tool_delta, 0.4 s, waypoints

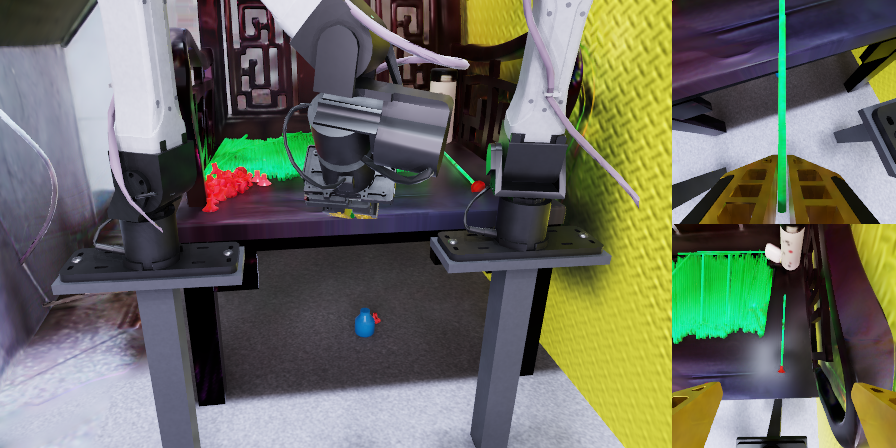R 254 -18 890, -5 87 50, 100 1 9, 94. L 24 232 597, 11 75 65, 98 1 -18, 4. Camera 638, 0 39 92, 100 0 0

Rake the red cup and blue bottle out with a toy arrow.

R500500500 L451519480497498511496
